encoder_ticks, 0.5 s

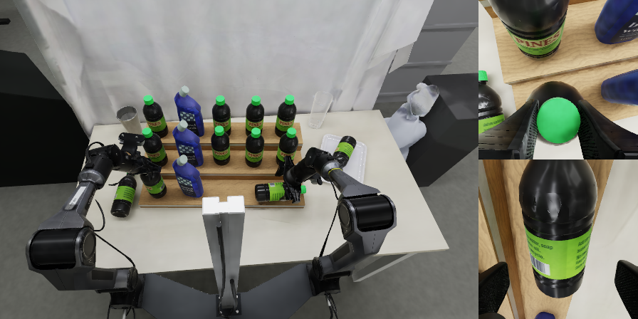R joints 3 90 -51 25 49 75, 288 -204 124, 12 35 -93, -99 -3 -14, 86. L joints 0 83 -59 -14 45 23, 344 257 212, 43 -14 -89, -29 -96 2, 30. Camera -159 -22 976, 56 -4 -83, -6 -100 0
2085,3075,1467,2338,2609,2898,86,2049,2989,1375,1889,2564,2313,30

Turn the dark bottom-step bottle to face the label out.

2085,3075,1467,2338,2609,2898,87,1955,2964,1359,2134,2550,1813,2
